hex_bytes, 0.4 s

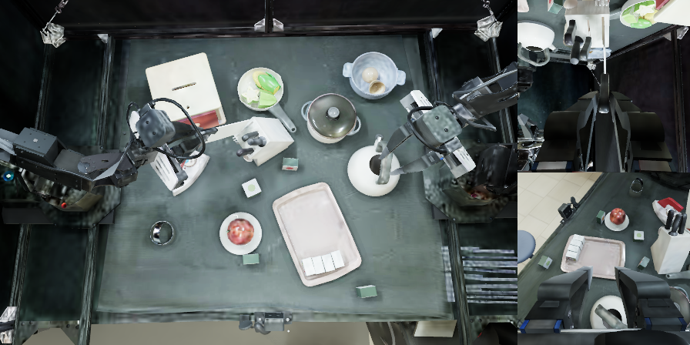R 224 641 175, -62 69 -36, -50 0 87, 25. L -119 690 246, 73 48 48, -54 -3 84, 10. Camera 925, -1 97 24, 100 1 0

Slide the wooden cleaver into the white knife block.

80080080080080080096784C7FF831800800800FFF
